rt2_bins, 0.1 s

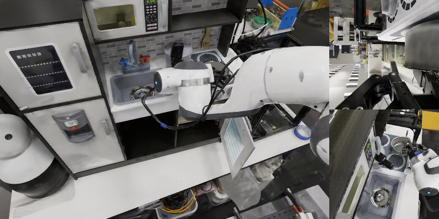R 623 36 585, 24 -91 -33, 97 26 -1, 30. Camera 66 474 1151, 61 -19 -77, -30 -95 0

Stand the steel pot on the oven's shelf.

0 128 128 128 128 128 128 177
